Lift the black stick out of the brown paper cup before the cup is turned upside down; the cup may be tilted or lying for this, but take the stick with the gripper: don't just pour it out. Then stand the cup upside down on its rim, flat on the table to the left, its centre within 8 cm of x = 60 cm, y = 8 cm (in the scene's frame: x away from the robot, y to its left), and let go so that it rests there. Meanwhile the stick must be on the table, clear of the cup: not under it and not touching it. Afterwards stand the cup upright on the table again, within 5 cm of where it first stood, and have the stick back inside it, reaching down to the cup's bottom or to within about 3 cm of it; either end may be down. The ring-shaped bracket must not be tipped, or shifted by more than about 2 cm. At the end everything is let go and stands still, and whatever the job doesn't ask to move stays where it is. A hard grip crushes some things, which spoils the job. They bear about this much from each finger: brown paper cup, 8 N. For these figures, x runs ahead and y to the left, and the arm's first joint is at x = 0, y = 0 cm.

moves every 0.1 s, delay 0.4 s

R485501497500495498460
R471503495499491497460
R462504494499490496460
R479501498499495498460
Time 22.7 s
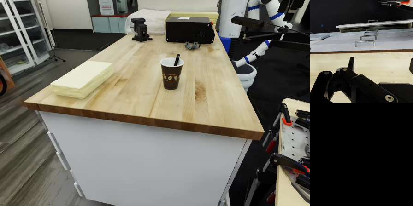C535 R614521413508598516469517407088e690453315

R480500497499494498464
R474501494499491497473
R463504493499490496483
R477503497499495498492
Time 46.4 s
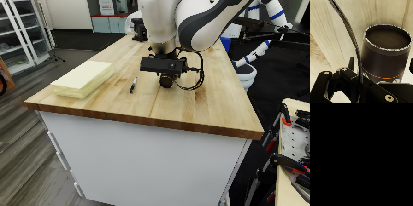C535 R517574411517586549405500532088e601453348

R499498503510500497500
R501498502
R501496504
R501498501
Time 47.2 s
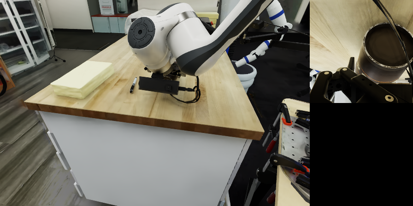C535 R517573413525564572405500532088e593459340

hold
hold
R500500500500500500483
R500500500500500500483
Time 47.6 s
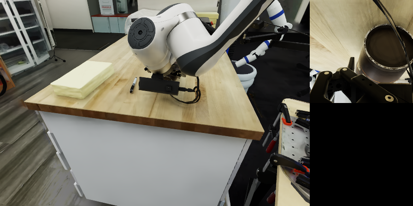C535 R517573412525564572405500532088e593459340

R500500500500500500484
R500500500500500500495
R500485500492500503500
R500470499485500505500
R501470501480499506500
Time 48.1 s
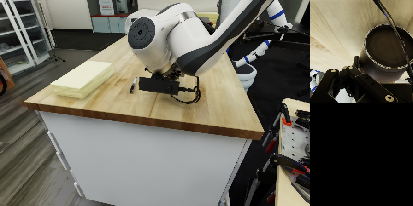C535 R517573412525564572405500532071e595458341

R502486500481500506500
R499499497482500506500
R498493498483499506500
R499489498482499506500
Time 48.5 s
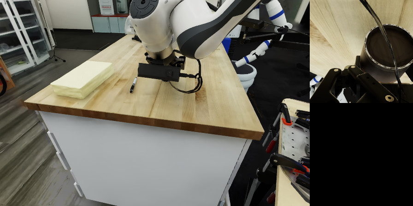C535 R517565412521575562405500532071e600454344

R500494498482500506500
R498498499482500506500
R498497498482499506500
R498495498481499506500
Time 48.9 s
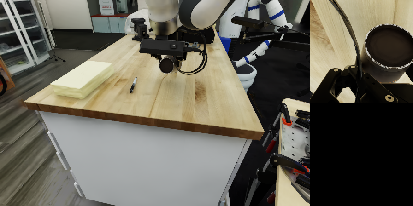C535 R517561412513591540405500532071e608448349

R498495499481500506500
R498498499482500506500
R497500499482499506500
R497503499482499506500
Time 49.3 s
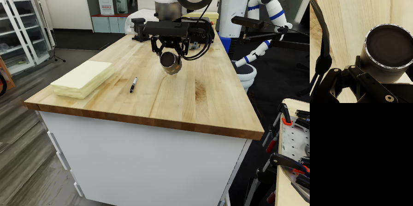C535 R517559411505599514405500532071e612447354

R497502500482500506500
R497502499482500506500
R497502499482499506500
R497505500482499506500
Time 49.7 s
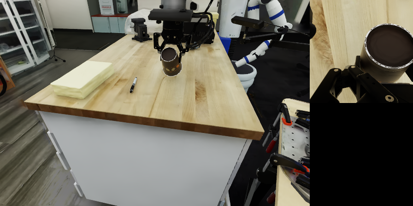C535 R517559410496599487405500532071e613447359

R497507501482500506500
R497509500483500506500
R497508500484499506500
R497508500485500505500
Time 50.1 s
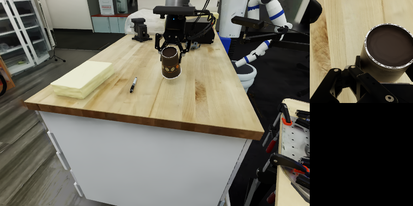C535 R517560409487590458405501532071e610451366

R498508501487500504500
R498505501493499503500
R498504501497500502500
R498503500498500501500
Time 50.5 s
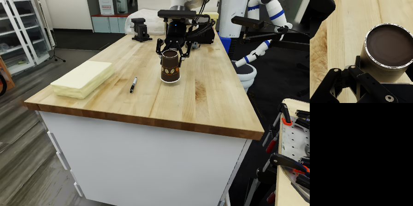C535 R517564409480576438405501532071e606457374

R500507501497500501500
R499508501497500501500
R498508501497500501500
R498504501
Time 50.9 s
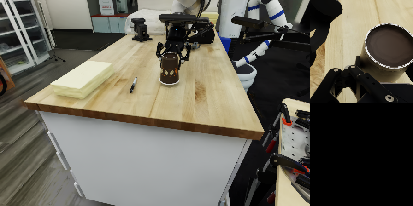C535 R516565409478571433405501532071e604461378

R499501502
hold
hold
hold
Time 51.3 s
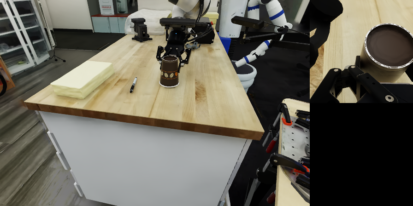C535 R516569409477567430405501532071e603463380

hold
R500500500499500500517
R500500500500500500517
R500500501500500500515
R500500500500500500506
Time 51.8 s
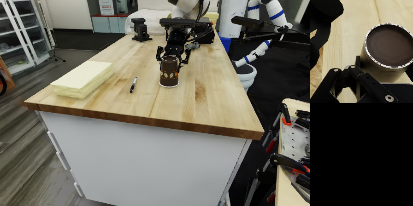C535 R516568409477567430405501532071e603463381

R504492510
R507483519
R509476526
R508477523
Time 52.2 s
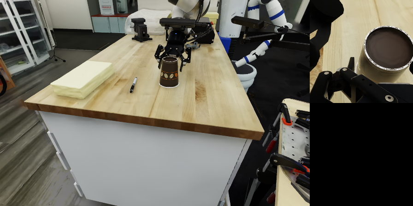C535 R516568409477567430405501532088e603463381

R504489511
R501498502
R500503498
hold
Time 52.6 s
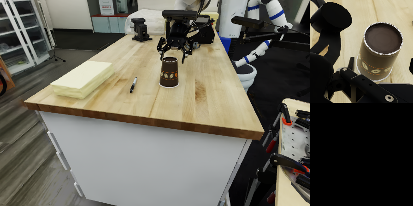C535 R519561417476567430405501532088e605463383

hold
hold
hold
hold
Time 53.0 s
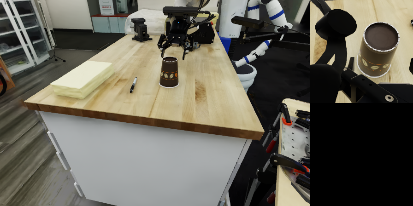C535 R519559419477567429405501532088e605463384

hold
R498508492
R495515486
R494517485
R495511490
R497506494
R497506493
R496506493
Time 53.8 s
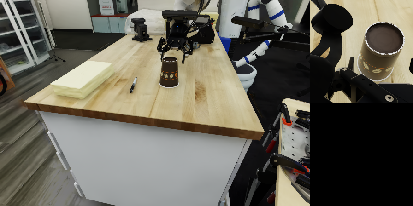C535 R518563415478567429405501532088e605463383

R496505494
R497504495
R498505495
R497505495
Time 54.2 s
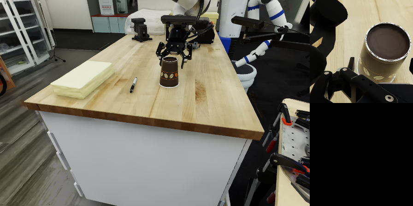C535 R517566412477567429405501532088e604463382

R497503497
R498501499
hold
hold
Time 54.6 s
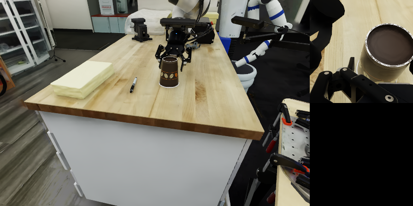C535 R517569410477567429405501532088e603463381

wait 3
R500500500500500500482
R500500500500500500482
R500500500500500500485
R500499500500500500495
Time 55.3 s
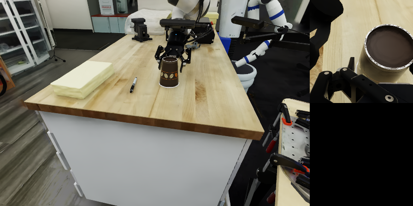C535 R516569409477567429405501532088e603463381

R500487500508500498500
R500475501516500495500
R501475497519500493500
R503488497518500493500
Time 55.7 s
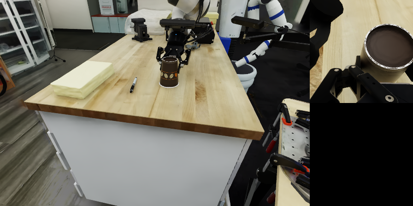C535 R516569409477567429405501532071e604461379

R504501502518500493500
R503495502518500493500
R502491499518500494500
R504496501518500494500
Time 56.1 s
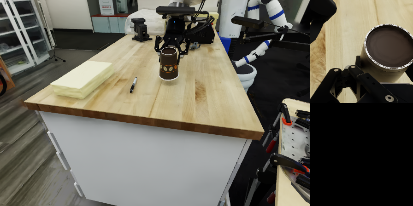C535 R515560409482582445405500532071e608455372

R504500502518501494500
R502499502519501493500
R503498502519500493500
R503499501518500494500
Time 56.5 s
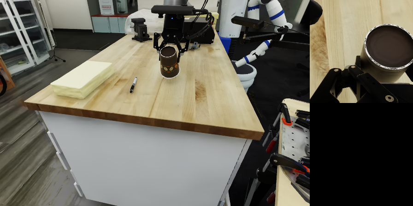C535 R516559410490595469405500532071e611450363

R503501502518501494500
R503502503519501494500
R501504502519500494500
R502504502518500494500
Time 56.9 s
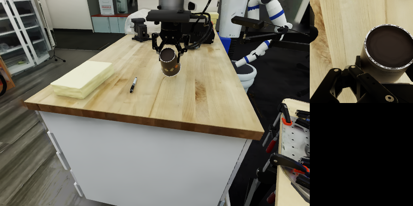C535 R516559410499600496405501532071e612447357

R502505504518501494500
R501505504519501494500
R501507503519500494500
R501508503519500494500
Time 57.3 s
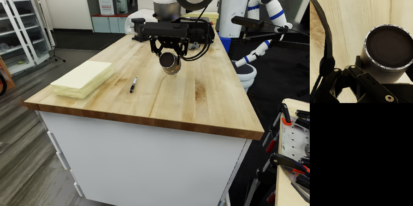C535 R517560410508597522405500532071e611447353

R500509504518501494500
R499509504518501494500
R499509503516500495500
R500508503513500496500
